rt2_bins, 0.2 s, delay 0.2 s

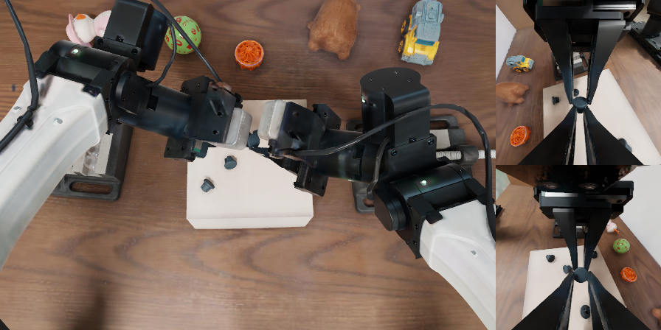R 332 -11 183, 27 84 -47, 96 -23 15, 19. L 338 14 176, -8 -80 -59, -97 21 -15, 10. Camera 151 -2 712, 27 1 -96, 3 -100 -1

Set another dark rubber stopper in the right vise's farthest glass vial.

0 128 128 128 128 128 128 230 128 128 128 128 128 128 238
